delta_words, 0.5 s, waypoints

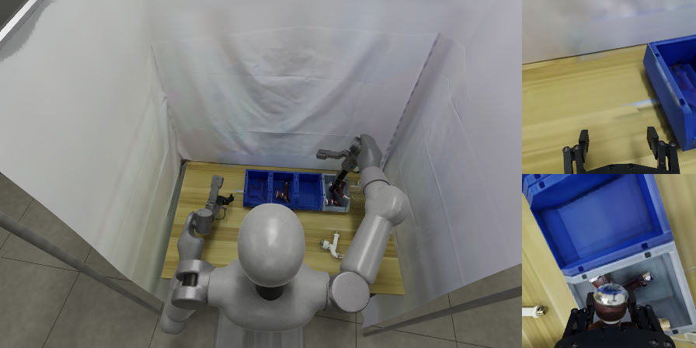R 365 1169 703, -24 96 -11, 39 20 90, 39. L -142 1192 659, 17 58 79, 98 0 -21, 70. Camera 1282, 2 84 55, 100 -3 0

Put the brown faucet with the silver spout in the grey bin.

R down 12 tipaway 0 close 12
